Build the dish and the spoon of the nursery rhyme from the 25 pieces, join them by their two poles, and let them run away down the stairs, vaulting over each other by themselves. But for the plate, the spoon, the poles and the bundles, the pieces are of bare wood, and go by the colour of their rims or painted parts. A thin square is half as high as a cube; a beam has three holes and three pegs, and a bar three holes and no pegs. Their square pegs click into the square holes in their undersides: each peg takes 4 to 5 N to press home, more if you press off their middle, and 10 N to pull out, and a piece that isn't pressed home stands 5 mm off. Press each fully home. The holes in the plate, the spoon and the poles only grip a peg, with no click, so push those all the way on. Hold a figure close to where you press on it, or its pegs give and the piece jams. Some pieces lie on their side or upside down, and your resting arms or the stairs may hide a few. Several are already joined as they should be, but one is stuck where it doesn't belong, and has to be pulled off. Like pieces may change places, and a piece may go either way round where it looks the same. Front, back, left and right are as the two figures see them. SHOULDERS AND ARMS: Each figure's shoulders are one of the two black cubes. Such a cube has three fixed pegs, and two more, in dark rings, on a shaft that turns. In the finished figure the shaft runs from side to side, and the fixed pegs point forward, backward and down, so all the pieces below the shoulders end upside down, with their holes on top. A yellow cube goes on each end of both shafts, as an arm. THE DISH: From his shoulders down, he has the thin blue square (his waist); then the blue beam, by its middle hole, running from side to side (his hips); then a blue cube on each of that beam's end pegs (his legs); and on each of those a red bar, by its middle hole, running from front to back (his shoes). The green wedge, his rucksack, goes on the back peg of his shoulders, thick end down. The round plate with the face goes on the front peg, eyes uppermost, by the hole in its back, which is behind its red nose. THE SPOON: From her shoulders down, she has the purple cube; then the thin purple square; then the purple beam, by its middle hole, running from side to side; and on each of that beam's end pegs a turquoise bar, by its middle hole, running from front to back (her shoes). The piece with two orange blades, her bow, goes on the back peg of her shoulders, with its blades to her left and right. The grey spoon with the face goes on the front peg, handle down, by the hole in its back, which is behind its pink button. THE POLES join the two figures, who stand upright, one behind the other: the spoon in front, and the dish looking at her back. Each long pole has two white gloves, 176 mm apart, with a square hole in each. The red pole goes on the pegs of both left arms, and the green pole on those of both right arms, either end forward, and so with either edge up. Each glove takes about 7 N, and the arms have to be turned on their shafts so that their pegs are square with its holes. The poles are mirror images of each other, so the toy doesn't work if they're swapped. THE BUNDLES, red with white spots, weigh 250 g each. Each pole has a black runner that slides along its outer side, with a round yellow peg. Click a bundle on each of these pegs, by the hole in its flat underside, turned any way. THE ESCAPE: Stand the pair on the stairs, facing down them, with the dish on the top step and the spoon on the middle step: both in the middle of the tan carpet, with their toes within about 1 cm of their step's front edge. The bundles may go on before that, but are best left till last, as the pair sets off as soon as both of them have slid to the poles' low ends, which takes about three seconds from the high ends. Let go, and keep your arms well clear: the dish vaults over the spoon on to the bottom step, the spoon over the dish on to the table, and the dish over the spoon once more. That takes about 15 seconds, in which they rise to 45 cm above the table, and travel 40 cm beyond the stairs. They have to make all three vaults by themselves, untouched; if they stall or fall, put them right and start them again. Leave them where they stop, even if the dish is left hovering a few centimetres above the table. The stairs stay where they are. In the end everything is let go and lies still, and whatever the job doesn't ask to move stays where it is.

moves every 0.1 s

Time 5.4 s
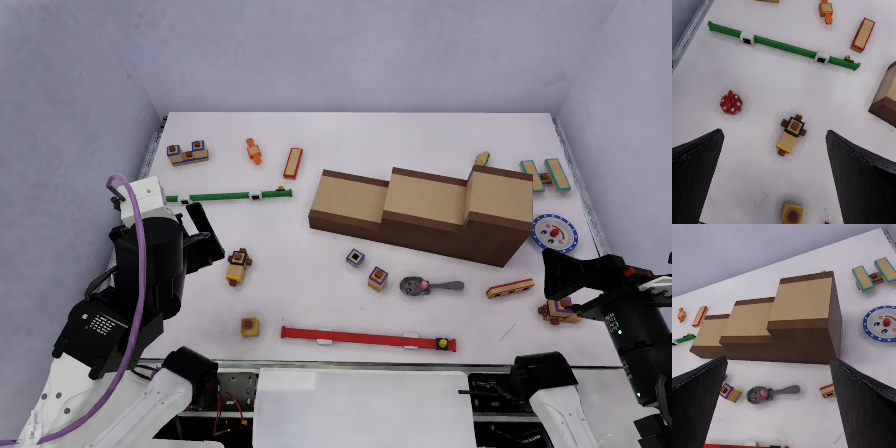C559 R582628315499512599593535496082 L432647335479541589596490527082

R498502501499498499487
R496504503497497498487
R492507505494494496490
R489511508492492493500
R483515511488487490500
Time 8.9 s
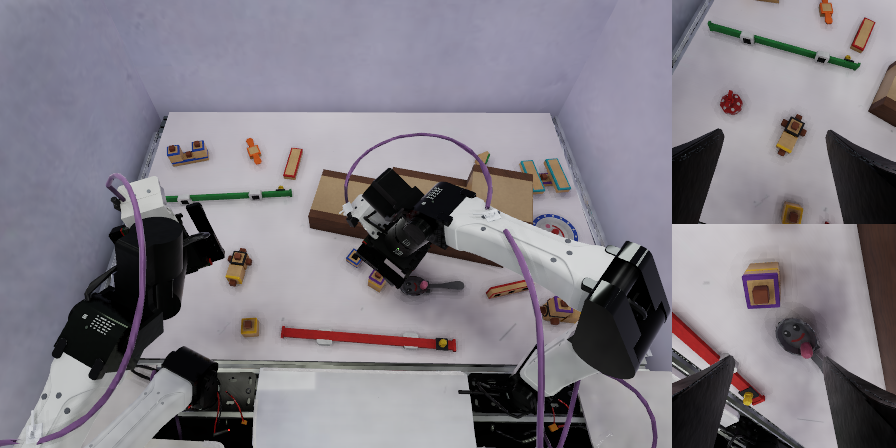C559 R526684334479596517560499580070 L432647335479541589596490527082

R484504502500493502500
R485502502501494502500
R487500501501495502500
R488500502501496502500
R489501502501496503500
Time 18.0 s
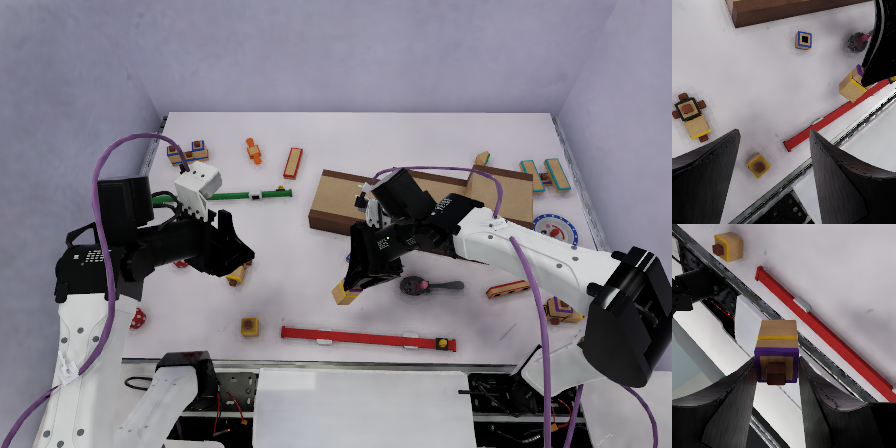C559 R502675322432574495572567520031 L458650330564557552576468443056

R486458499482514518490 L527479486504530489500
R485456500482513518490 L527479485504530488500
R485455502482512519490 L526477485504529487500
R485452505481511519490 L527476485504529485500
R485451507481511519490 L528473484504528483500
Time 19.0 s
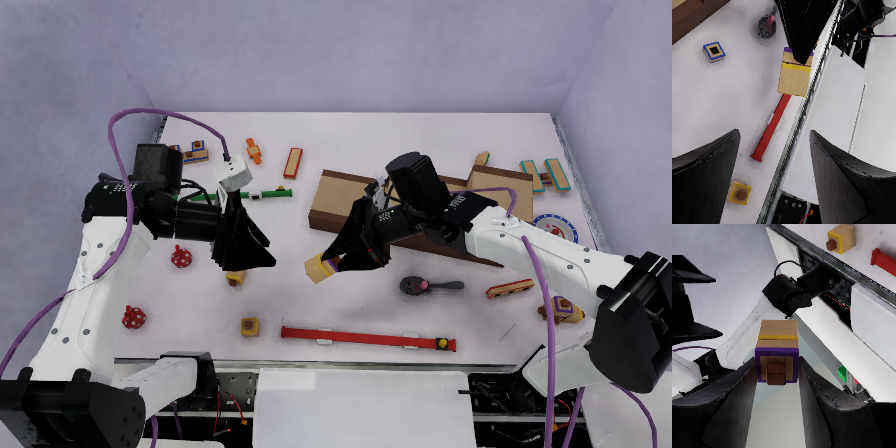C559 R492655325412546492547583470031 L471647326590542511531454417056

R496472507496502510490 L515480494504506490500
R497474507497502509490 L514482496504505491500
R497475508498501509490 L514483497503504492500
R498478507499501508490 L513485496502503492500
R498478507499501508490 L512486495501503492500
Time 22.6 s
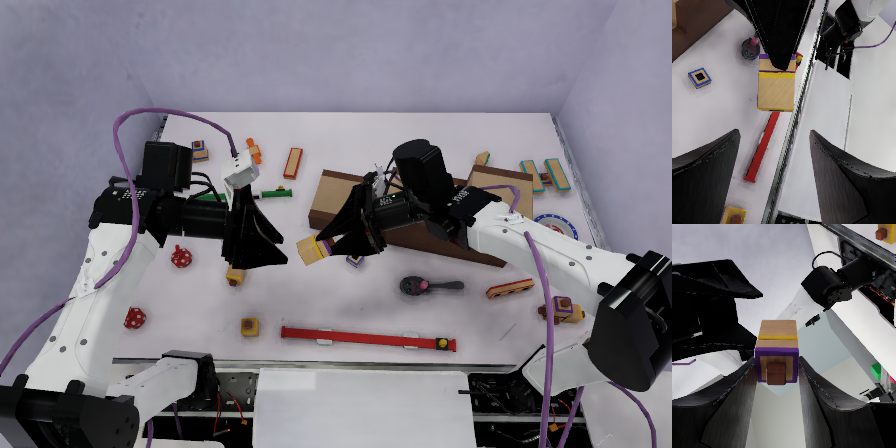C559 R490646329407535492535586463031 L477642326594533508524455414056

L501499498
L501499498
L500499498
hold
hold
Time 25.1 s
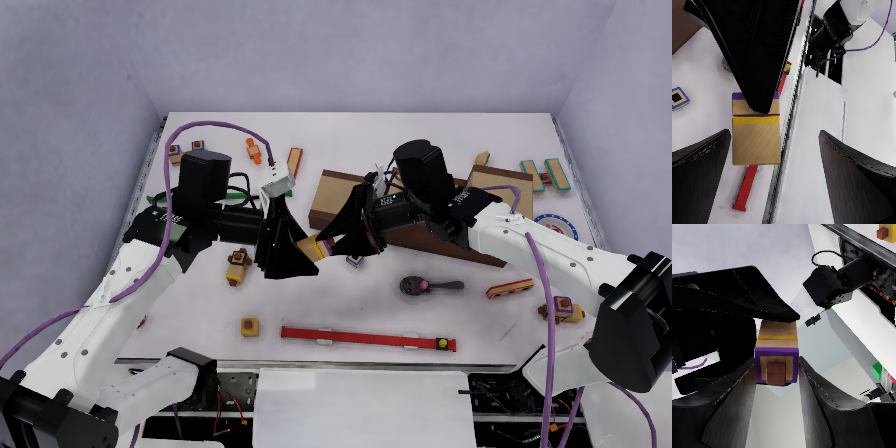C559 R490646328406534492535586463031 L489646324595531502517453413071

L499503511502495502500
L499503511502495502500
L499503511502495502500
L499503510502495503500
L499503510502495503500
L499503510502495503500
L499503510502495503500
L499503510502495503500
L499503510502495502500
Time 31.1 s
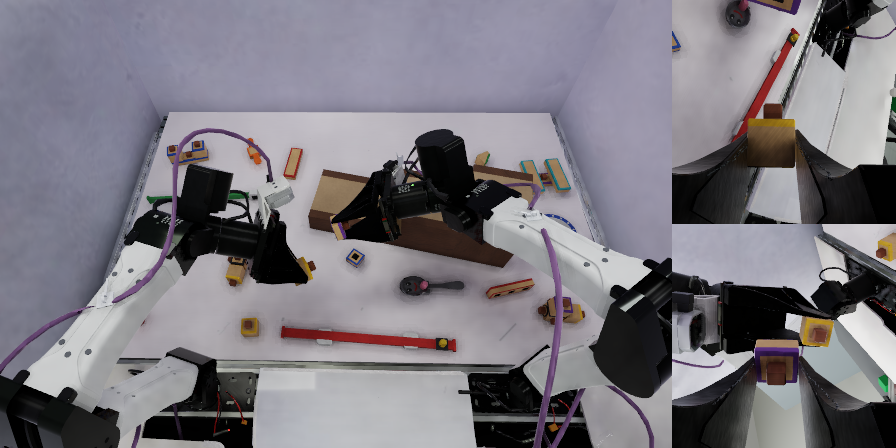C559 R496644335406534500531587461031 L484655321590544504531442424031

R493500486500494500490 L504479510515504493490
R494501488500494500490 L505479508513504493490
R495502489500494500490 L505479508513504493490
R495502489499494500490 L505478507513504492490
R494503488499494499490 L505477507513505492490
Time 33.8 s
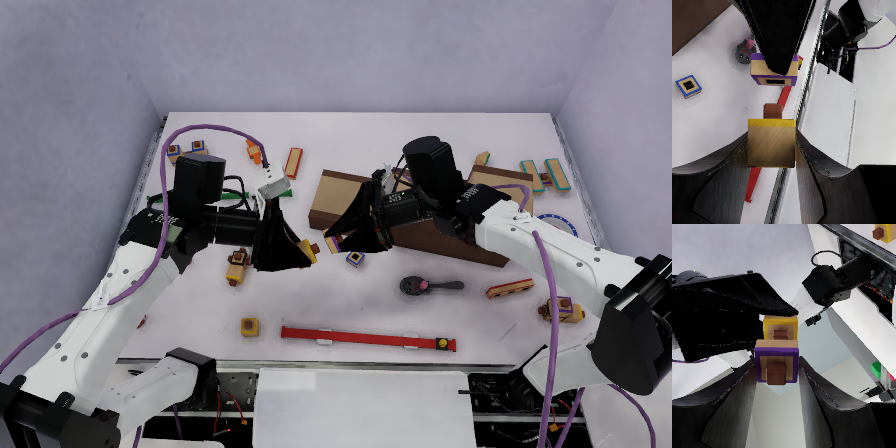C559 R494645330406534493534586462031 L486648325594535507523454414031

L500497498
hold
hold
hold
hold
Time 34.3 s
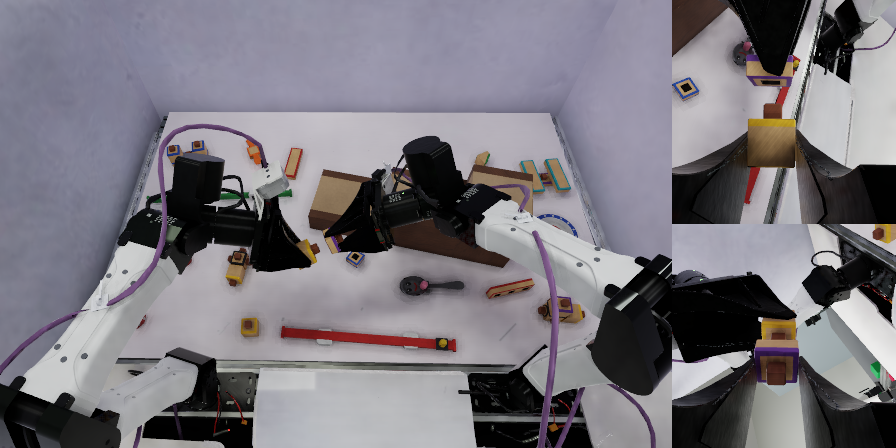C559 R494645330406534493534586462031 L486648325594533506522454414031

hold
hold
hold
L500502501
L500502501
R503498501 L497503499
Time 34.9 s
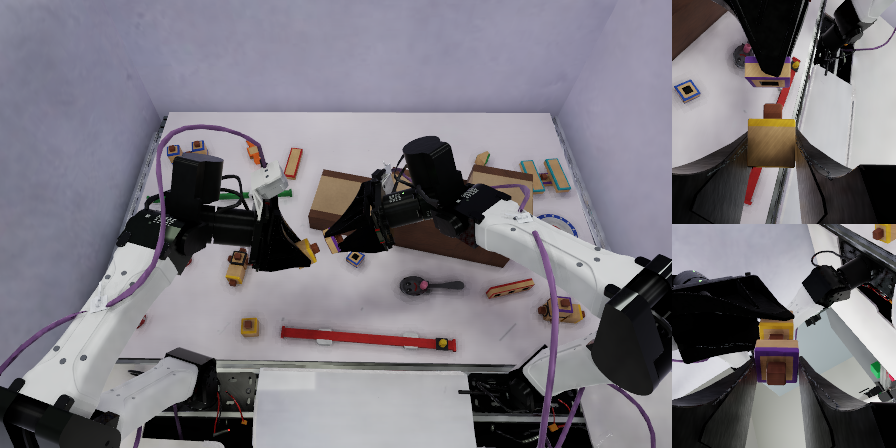C559 R494645330406534493534586463031 L486647325594533506521455413031

R506497503 L494505497
R517498507502501498490 L491516490500498505490
R527499511503502496490 L490527481499497509490
R539505512506504492490 L494541480500495513490
R546508508507504490490 L497551487500493517490
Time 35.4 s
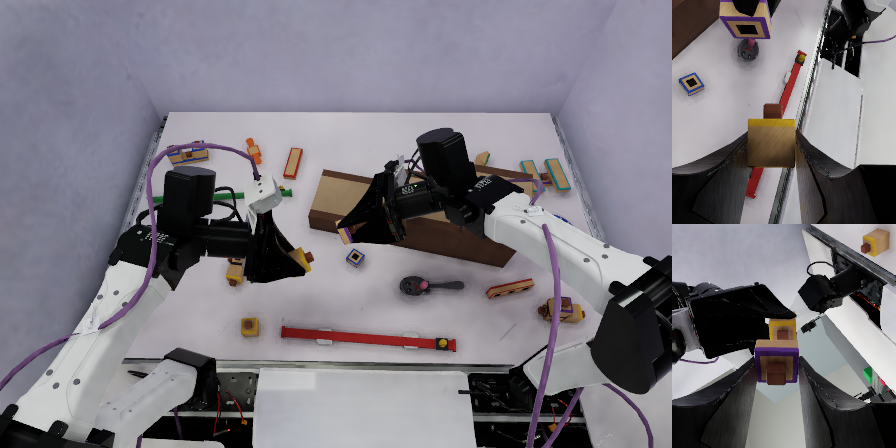C559 R501646335407537497536587465031 L484651320593535509523461411031

R546509500508503489490 L500552495501492518490
R547511496509502487490 L506549511504491518490
R548514494509502486490 L512546522507490516490
R546517494508502485490 L515541527509490515490
R549520493508503483490 L519542529509491513490
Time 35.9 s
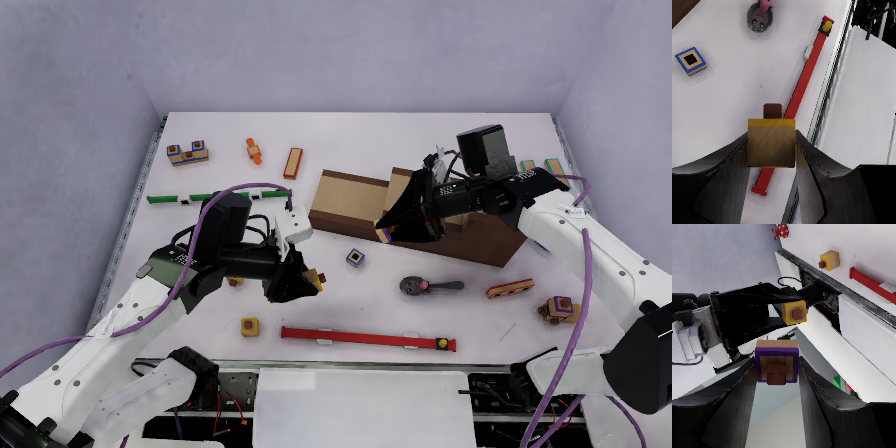C559 R517649336412548506545586474031 L489666319586549512529472409031

R549521490507502482490 L522541530510491512490
R549521489507502481490 L523540529510492510490
R551521487506501481490 L524540526510493509490
R551522485506501480490 L524540523511493509490
R550522484505500480490 L524539520511494508490
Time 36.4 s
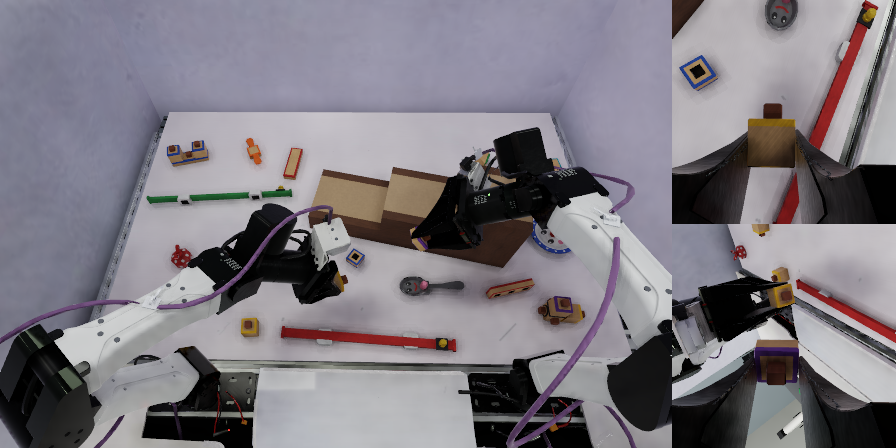C559 R534654335423562514559579481031 L499680324580557517531484406031

R550523482504500479490 L524541516510495507490
R551524481502499478490 L522543515510495507490
R550524482501499478490 L520542513510496506490
R551525481500499478490 L514537511509496505490
R551524480500499478490 L509531510508495503490
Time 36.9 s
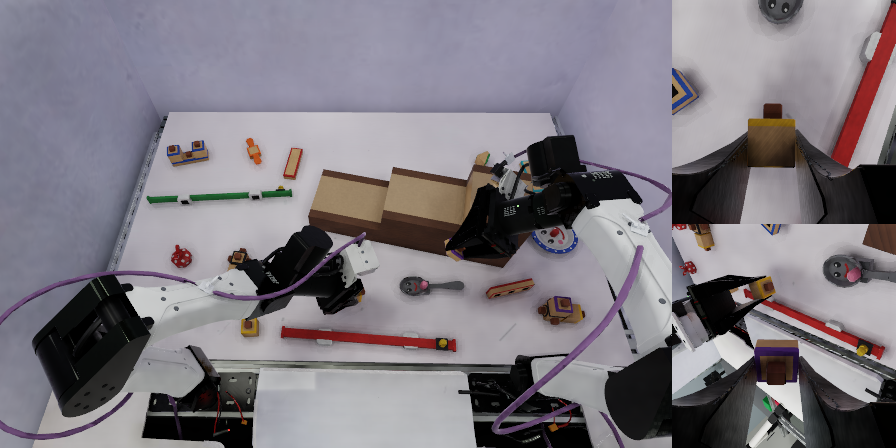C559 R550661333437575520574566485031 L507695325576562519529493405031

R550522479500499479490 L505525510508495502490
R551523478499498478490 L503521508507495501490
R551524476497498478490 L501518507505496501490
R550525476495498479490 L499515506504496501490
R551525474495498479490 L498512506504496502490
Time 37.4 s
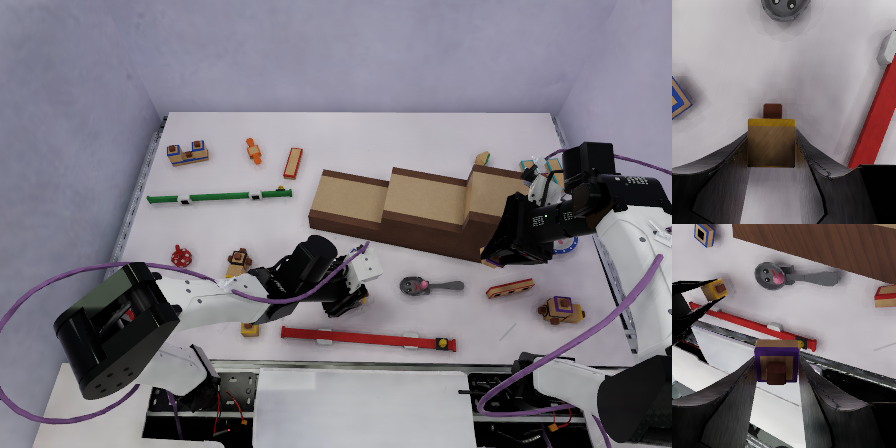C559 R568665331455586526587549488031 L509700326577560522530496405031

R552525473495498479490 L497510504503496502490
R551524473495498479490 L496509504502496503490
R551522473496498479490 L495510503502496503490
R551521474496498480490 L495510502502496503490
R550520474496499481490 L495510502501496503490
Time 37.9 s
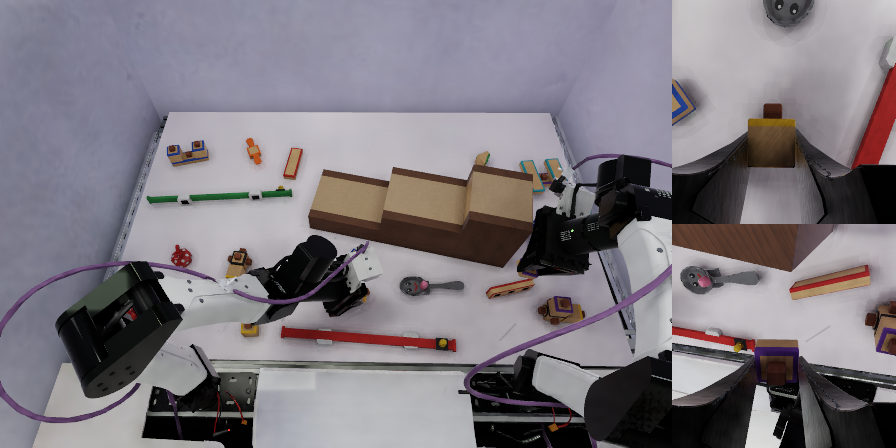C559 R586670327476593529595529488031 L509700326577559523530497405031

R550520475497499481490 L494511502501496503490
R547520477497499481490 L495511501501496504490
R543519479498498482490 L495511501501496504490
R534516483498498485490 L494511501501496504490
R527517485497499488490 L494511501501496504490
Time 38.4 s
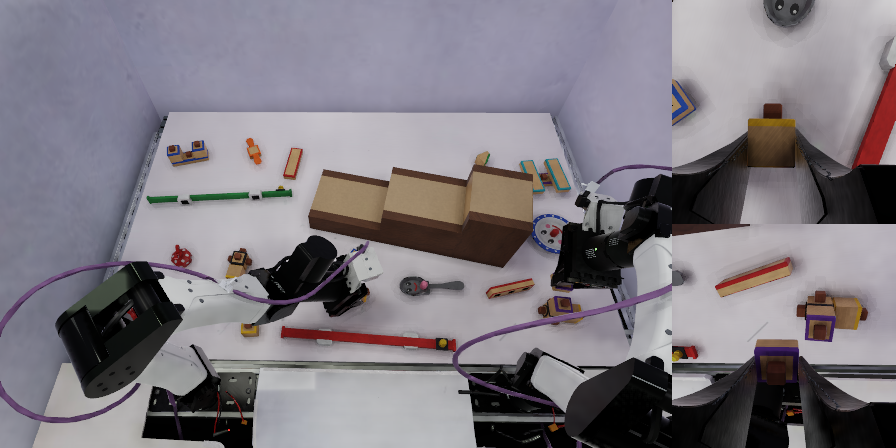C559 R601674323493595531599511488031 L509700326577559523530498405031

R521518486496499491490 L494511501501496504490
R517520486496500492490 L494511501501496504490
R514519486496501494490 L494511501501496504490
R511516486496501494490 L494511501501496504490
R508512488496501496490 L495510501500497503490
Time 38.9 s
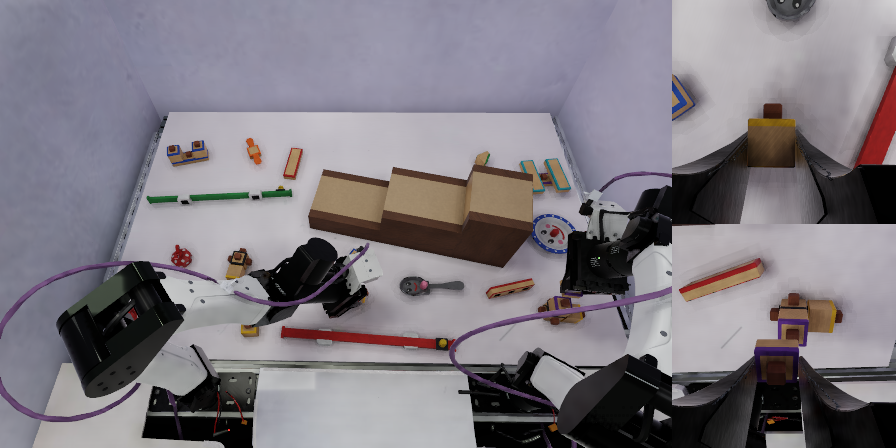C559 R606678322500595532599504490031 L508702326576561524531499405031

R505513488496501497490 L497507502500498502490
R503515488495502498490 L499502502
R501518487495502498490 L500499502
R501517487495502499490 L500499502
R500514488495502499490 L500499502
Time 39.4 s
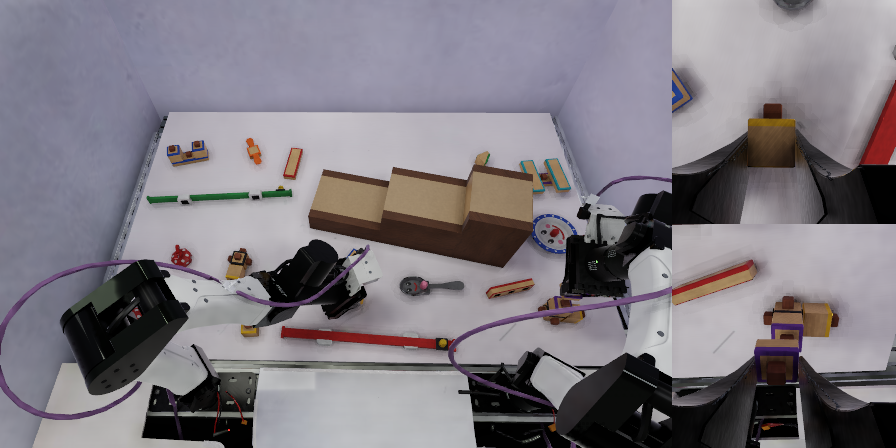C559 R607681321501595532599502490031 L508703326575562525532499405031

R500510488495502499490 L500499502
R500509488495502499490 L500499502
R500509488495502499490
R499509487495502499490
R499509487495502500490
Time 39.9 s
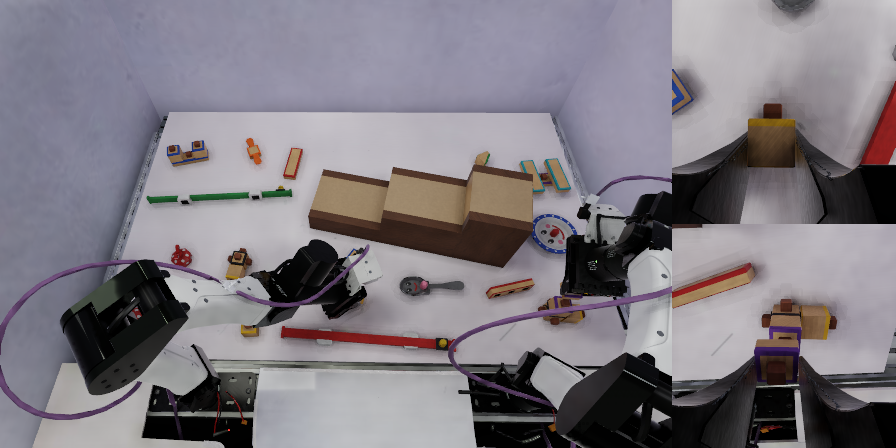C559 R608681322502595532599502490031 L508703326575562525532499405031

R499509486494502500490
R499509487494502500490
R499509487494502500490
R499509487494502500490
R499508487494502500490
R499508487494502500490
R498508487495502500490
R498507488495502500490
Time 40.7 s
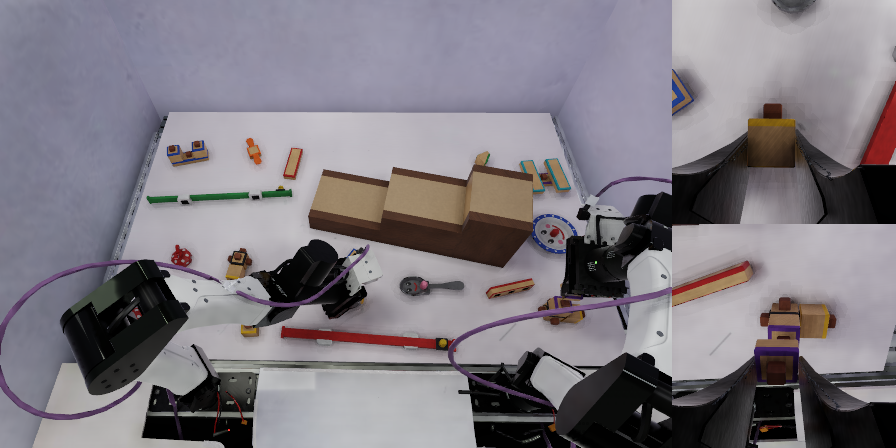C559 R608682321502595532599501490031 L508703326575561525532499405031

R498507488495502500490
R498506489496502500490
R498506490496502500490
R498506490496502501490
R498505490496502501490
R498505490496502501490
R498505490496502501490
R498505490496502500490
R498505490496502500490
R498505491496501501490
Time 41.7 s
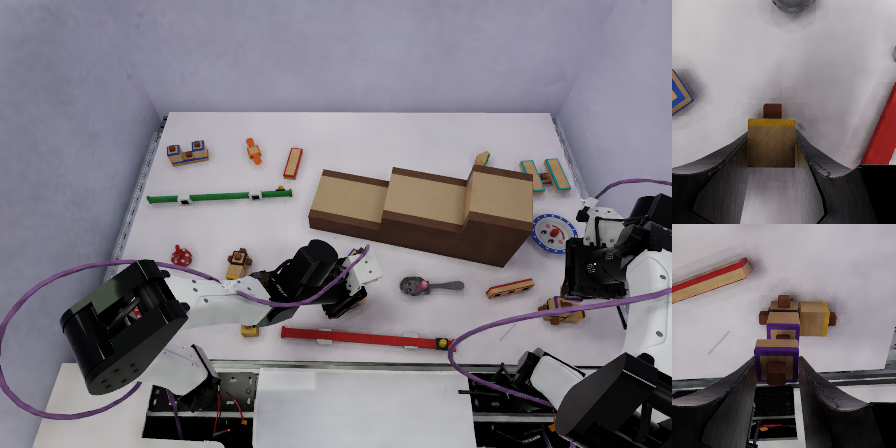C559 R608682321503595531599501489031 L508703326575561525532499405031

R498504491497501501490
R498504492497501501490
R497504492497501501490
R497504492497501501490
R497504492497501501490
R497504492497501501490
R497504492497501501490
R497504492497501501490
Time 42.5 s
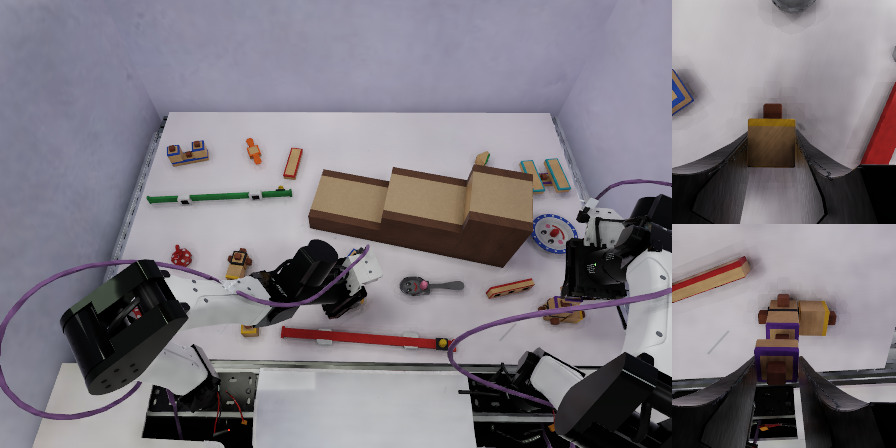C559 R608683320503595530599501489031 L508703326575561525532499405031

R497504493497501501490
R498502494
R499501495
R499501497
R499501497
R499501497
R499501497
R499500497
R499500498
R499500498
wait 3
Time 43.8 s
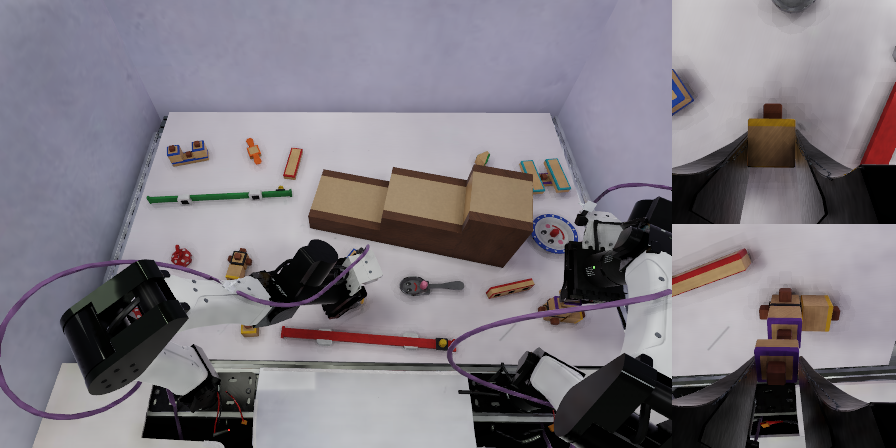C559 R608683319502596528599501489031 L508703326575561525532499405031

R500501499
R501501499
R503502500
R504503501
R504503501
R504504502
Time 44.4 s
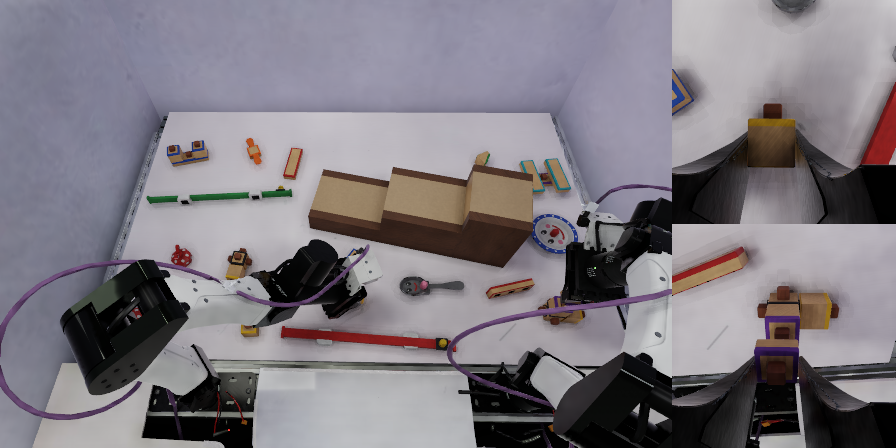C559 R608684318503596528599501487031 L508703326575561525532499405031

R503505502
R503507503
R503508503
R503507505
R504506506
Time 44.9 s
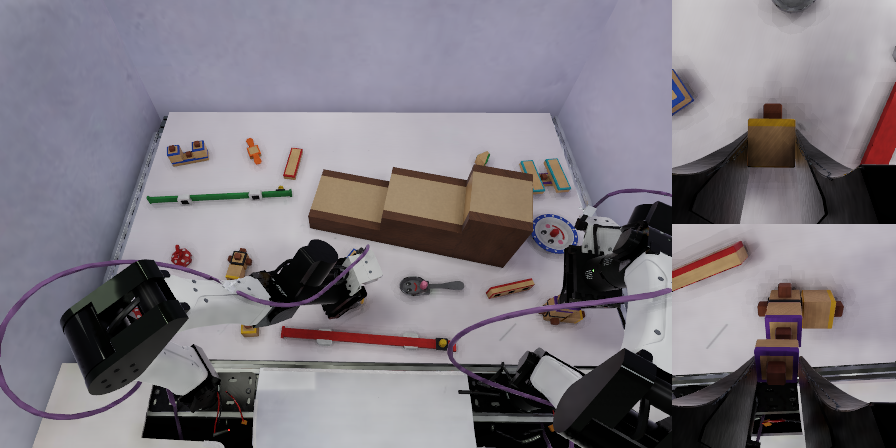C559 R608686317502597526599502487031 L508703326575561525532499405031

R504505507502498499490
R504504506502498499490
R504504506
R504503506502498499490
R504502506502498499490
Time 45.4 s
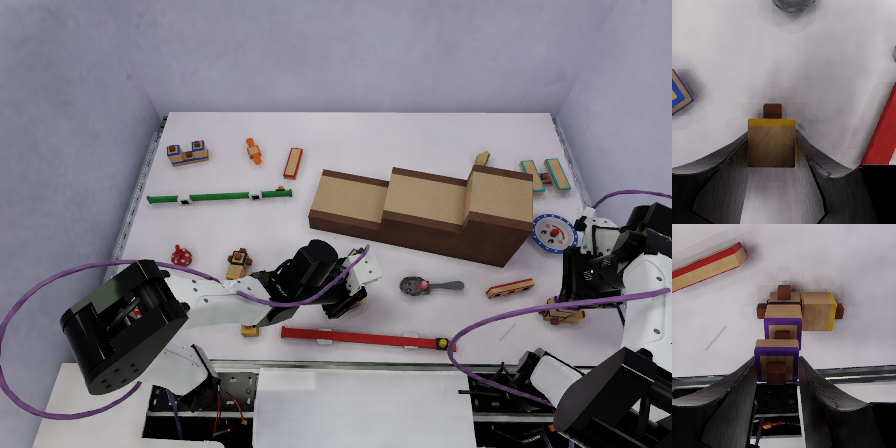C559 R608686317502597526599502487031 L508703326575561525532499405031

R504501506
R504501506
R504501506
R504501506
R504501506
R503501506
R502500504
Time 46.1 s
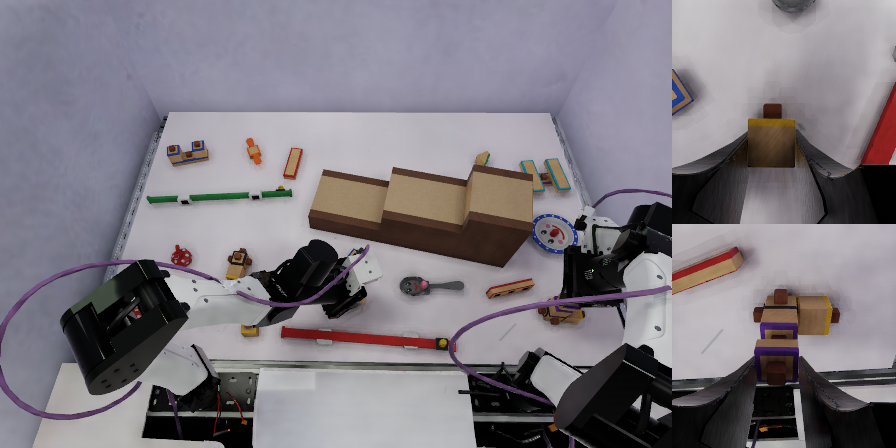C559 R609687318502596527599501488031 L508703326575561525532499405031

R500500503
hold
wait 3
R498503502
R498506502
R498507503
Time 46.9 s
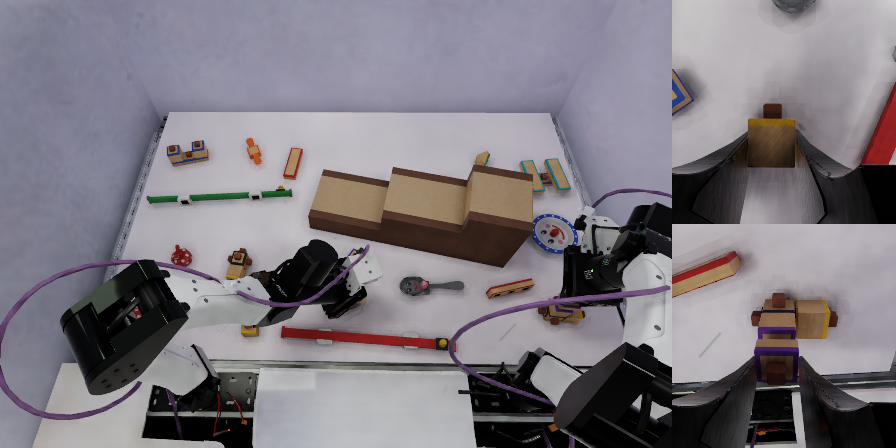C559 R609688319503596528599501488031 L508703326575561525532499405031

R499505502
R499503501
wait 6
R500502500
R500503500
R497509495497501501490
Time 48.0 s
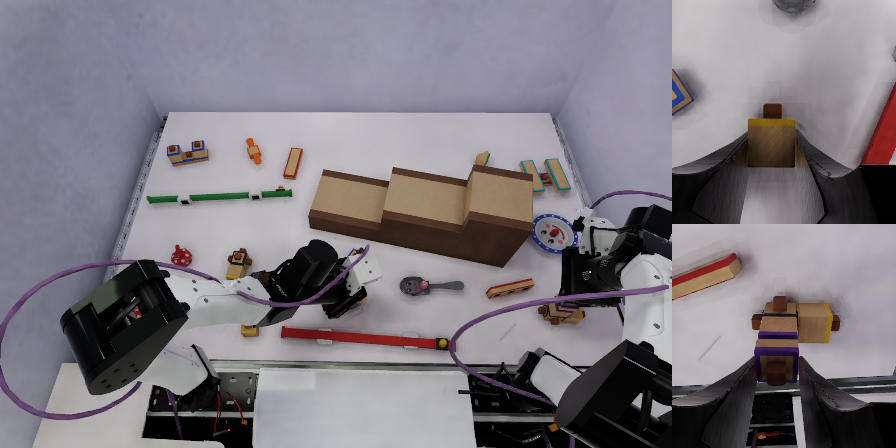C559 R609689319502596528599501488031 L508703326575561525532499405031

R495514489495501502490
R492517485492501504490
R490518480490501505490
R489518479489501505490
R489518478488501506490
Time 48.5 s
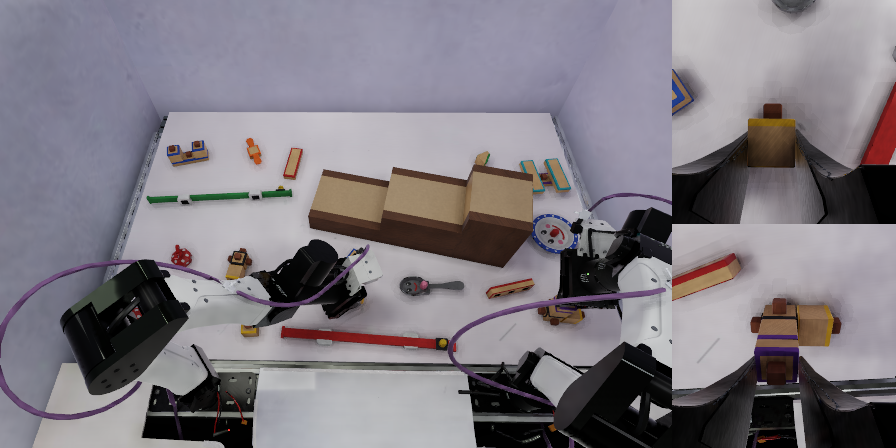C559 R609690319503596528599501488031 L508703326575561525532499405031

R489517478489501505490
R489517479488501506490
R488517478488501504490
R488517478488500502490
R489516480487500504490
R491516481486500506490
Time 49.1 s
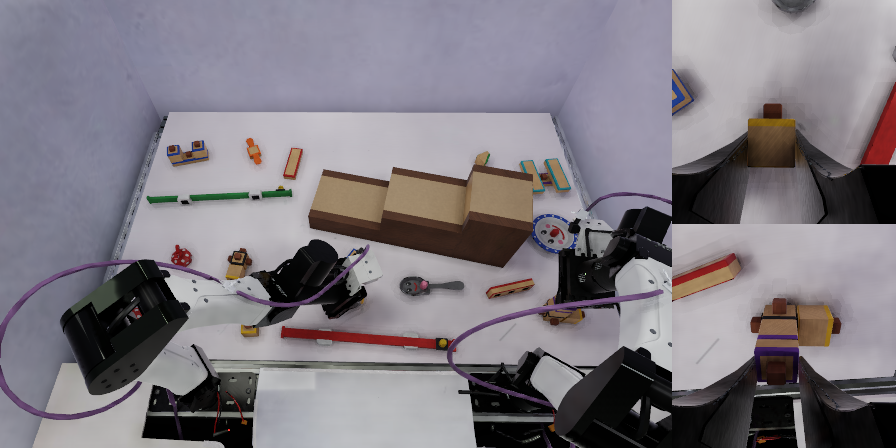C559 R608690319504596528599499488031 L508703326575561525532499405031

R492516480488501509490
R492516479490501511490
R489517477492501508490
R486518475493500506490
R490513483494499502490
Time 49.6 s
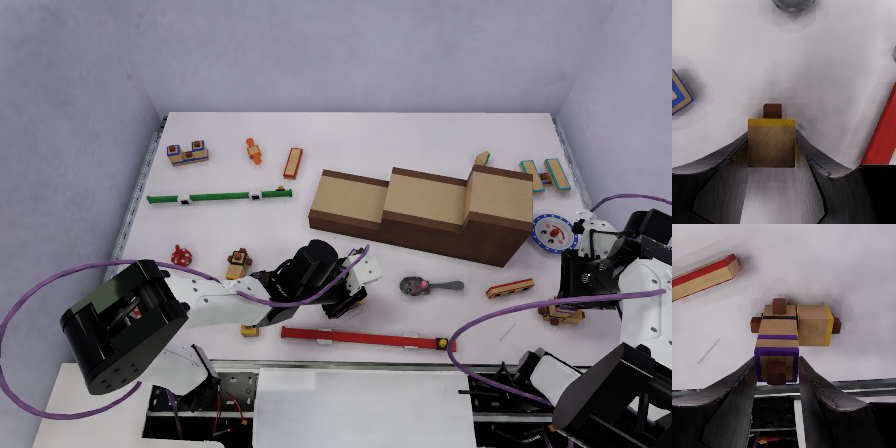C559 R609690319503595530599501487031 L508703326575561525532499405031

R495508491494499502490
R499503498495500501490
R502498503498500499490
R502498503
R502498502
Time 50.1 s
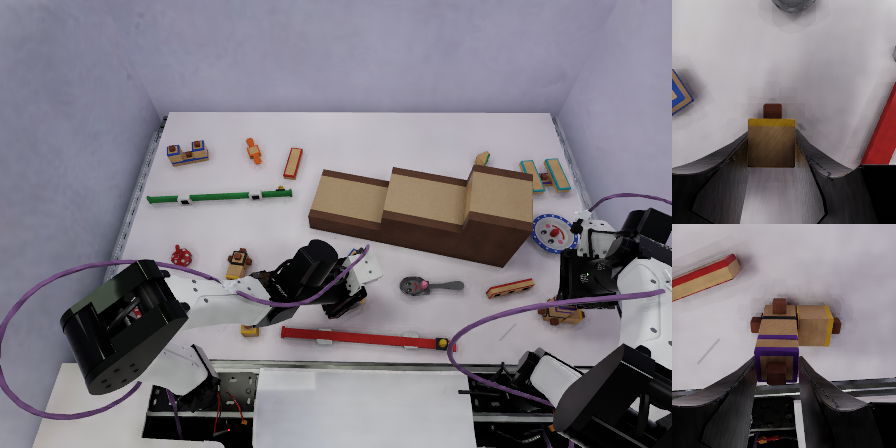C559 R609690319503596529599501488031 L508703326575561525532499405031

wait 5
R502500501
hold
hold
hold
hold
R502499501
R502499501
R502499501
R502499501 L500503500
R502499501 L500505500
R501499501 L500507500
R501499501 L501508500
R502499501 L500507500
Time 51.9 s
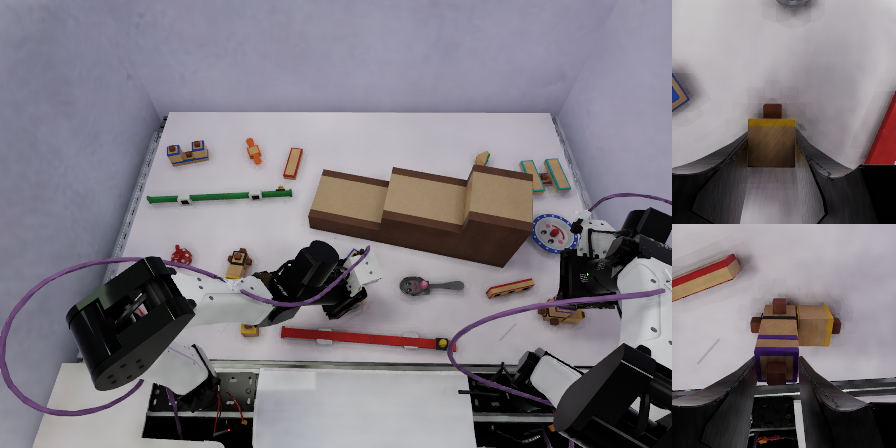C559 R609690319503596528599501488031 L508705326574562525532499405031

R502499501 L500506500
R502499501 L500505500
R501499501 L499506499
R502499501 L498506498
R502499501 L497507498
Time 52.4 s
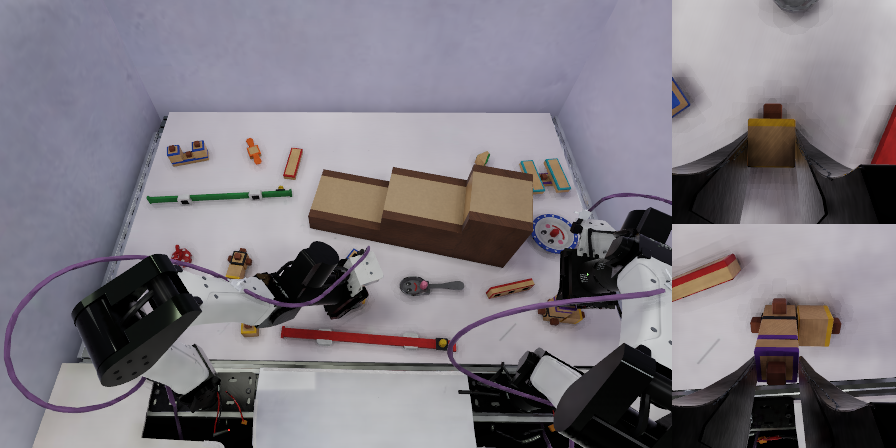C559 R609690319503596528599501488031 L509705327576560525532500405031

L497507497
R502499501 L496507497
R502499501 L496504497
R502499501 L495502497
R502499501 L496502496
R502499501 L496502497
R502499501 L496502496
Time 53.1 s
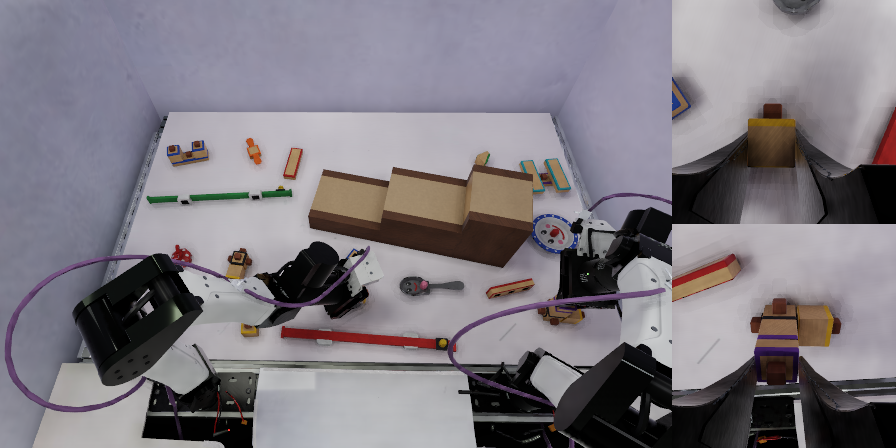C559 R609690319503596528599501488031 L509705327576560526532500405031

R501499501 L495502497
L495502497
L495502497
L496502497
L496502496
L496502496
L495502497
L495502497
L495502497
L496502496
R501500500500500500539 L496502496499499501515
R501500500500500500539 L496502497499499501515
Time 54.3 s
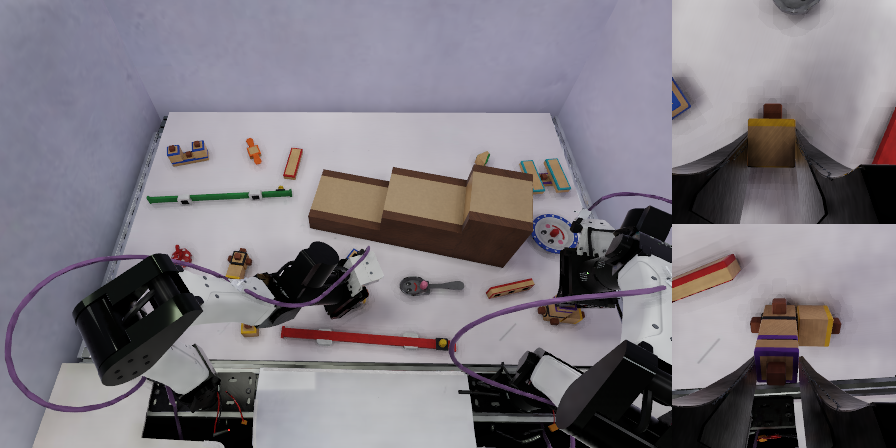C559 R609690319503596527599501488048 L509705327576560526532500405037

R501500500500500500537 L495502497499499501515
R500499499500500500505 L495502497
R499499498 L495502496
R499499498 L496502496
R499499498 L496502496
R499499498 L496502496
R498499498 L496502496
R499496497 L493500495
R499493496 L491498495
R498486495 L485494493
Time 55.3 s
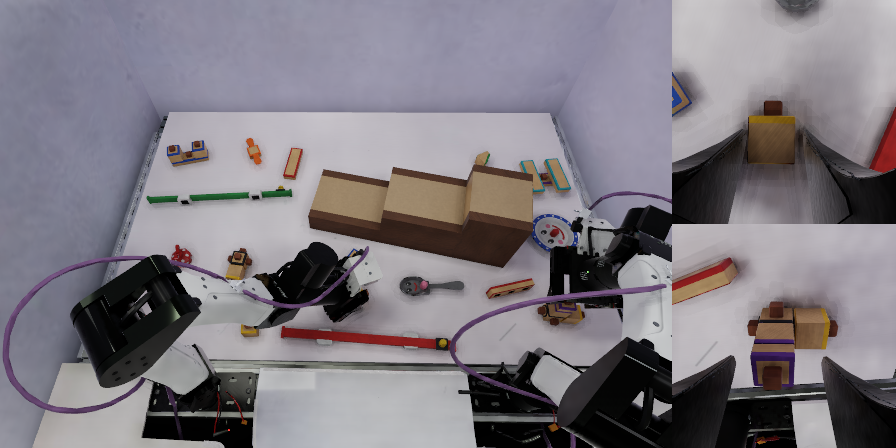C559 R609690319503596527599500487069 L508705327575560526532500405045

R498479493 L483489491
R493464494 L474480492
R489452495499500501500 L468474492499498500500
R479454501497501501500 L463472497499495500500
R470462504494502502500 L463474501499493501500
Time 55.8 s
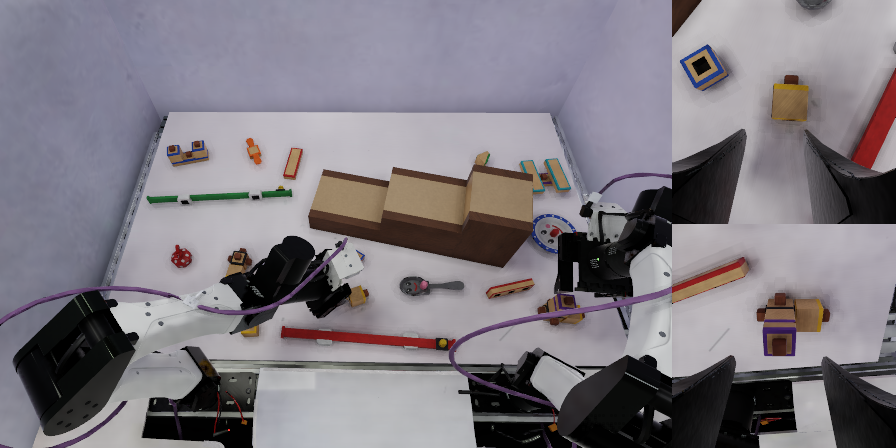C559 R607678322505595530599498489069 L499694328575557533539502408045

R466475504492503503500 L465481503497493502500
R465483504491506503500 L466485508497490502500
R466485505492509501500 L469482514498488500500
R468486506493509500500 L476477517500488499500
R466487507494509499500 L477471522502487497500
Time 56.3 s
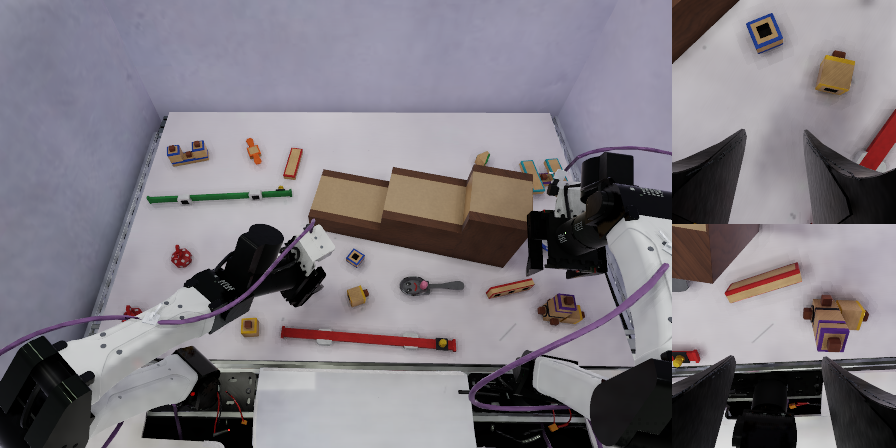C559 R593672328502597523600500490069 L487688333568559544553502415046

R465488507495510498500 L477467525503485497500
R467490505495509498500 L477469524503485497500
R465492504496509497500 L475469522503484497500
R465493503496509496500 L473468521503484497500
R465495502496508495500 L471469520503483497500
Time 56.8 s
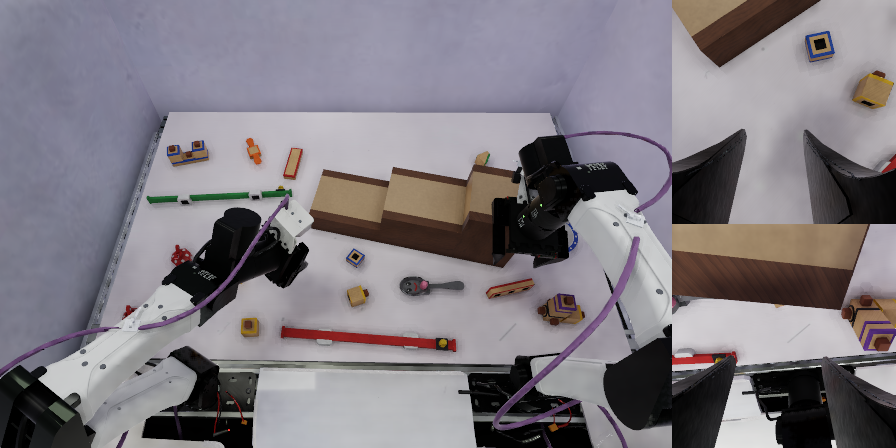C559 R578671333505598518599497487069 L477680342560555557567503426046

R463496501496508495500 L469467518504483497500
R463498499496509494500 L468467516505483497500
R465499498496509494500 L468468514504483498500
R464501497497510493500 L466467512505483498500
R465502497499510492500 L464466510505483498500
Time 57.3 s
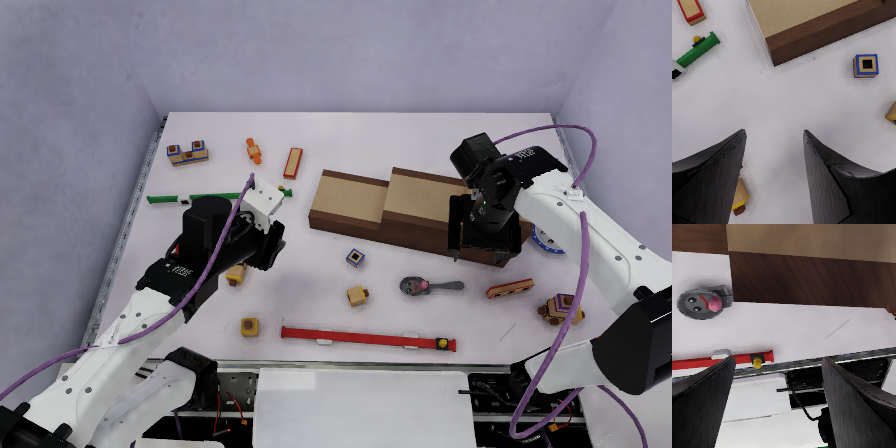C559 R561674335511599514598492484069 L466670348548551571581505442046

R467501497500510491500 L464469508505483498500
R466502499502511491500 L463468506506483498500
R467502500503512490500 L464469505506483498500
R470502501504512490500 L465470505506484498500
R469502502506512491500 L465469504507483498500
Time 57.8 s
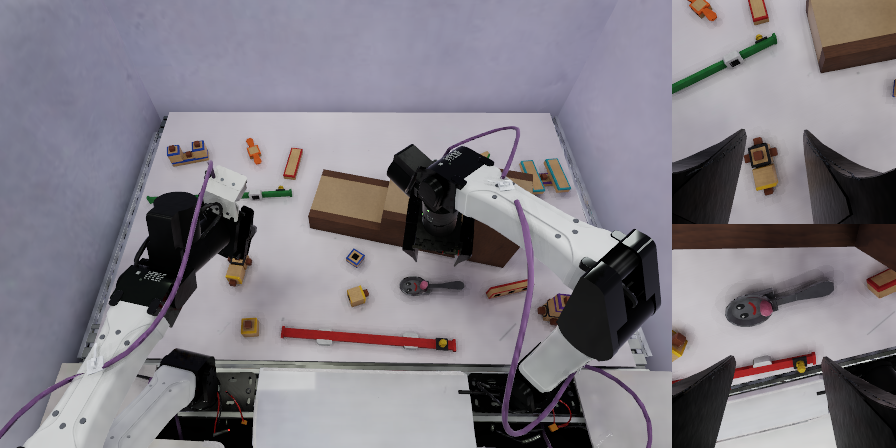C559 R543678337519597515596485477069 L452662350533546583592507460046

R469502503509513491500 L464469502507483498500
R471502504510513491500 L466470501507484498500
R470503505511513492500 L469471500507485498500
R470503506513514493500 L474473500506487498500
R473503506513514493500 L478477499505489499500
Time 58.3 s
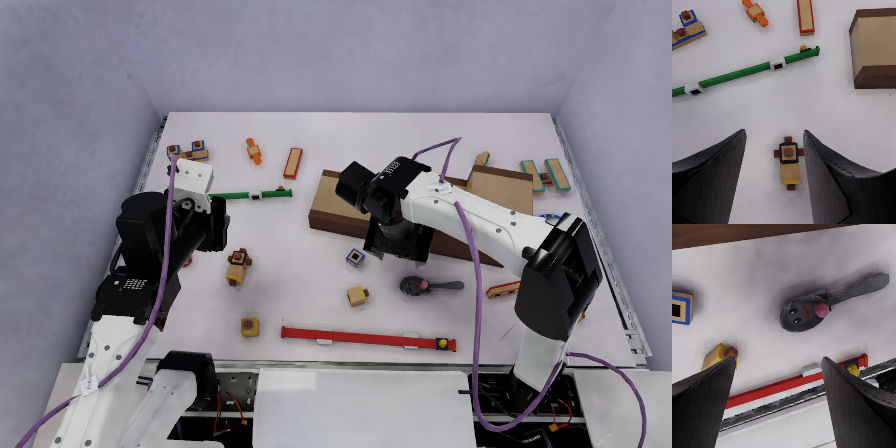C559 R526682339526594523592483465069 L440655351517540590597508478046

R472503506515514494500 L482479499505491499500
R471503506516514495500 L485481499505493499500
R475503506515513496500 L488482499505494499500
R475504506516512497500 L492484500504496499500
R477504506516511497500 L496485500504497499500
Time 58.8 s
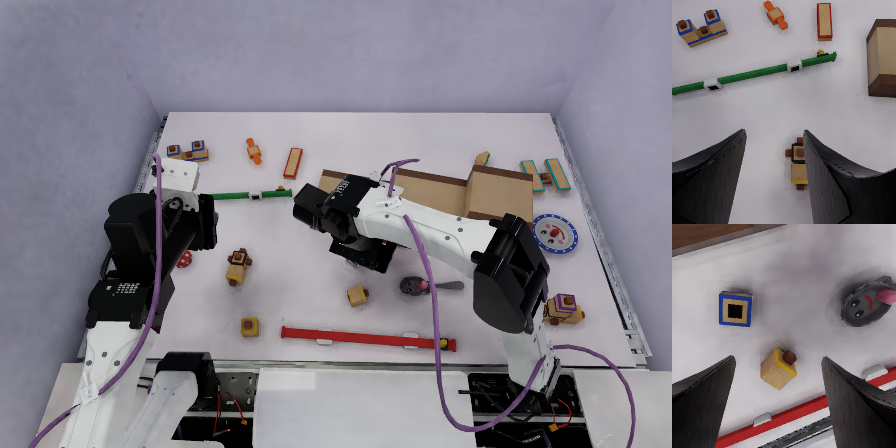C559 R511687340530589534587489452069 L436653351511538592598508484046

R480503507515510498500 L497486501503498499500
R487500506512508497500 L497486501503498499500
R493500507511507497500 L498487501503499499500
R496500508510506498500 L498487501503499499500
R498500508509505497500 L498487501503499499500
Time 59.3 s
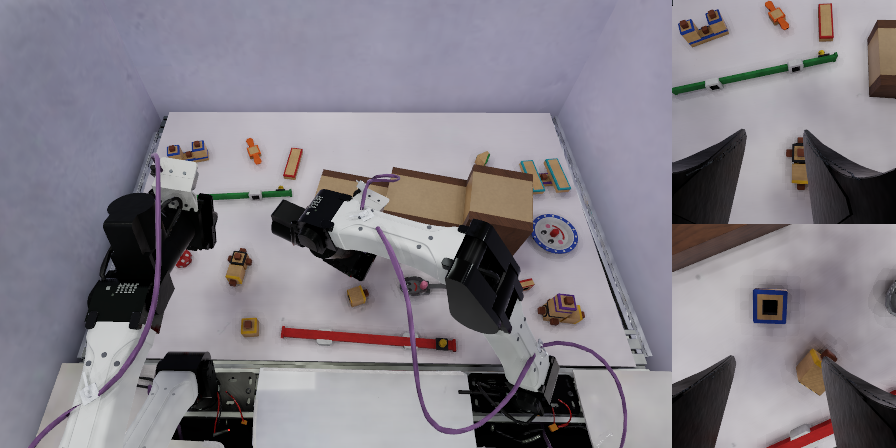C559 R503691342532586541583496444069 L435653351511538592599508485046

R497501506508504497500 L498487501503499499500
R497500507508503498500 L499487501503499499500
R499497506507502498500 L499487501503499499500
R503497507506502498500 L499487501503499499500
R506499508505501497500 L499487501503499499500
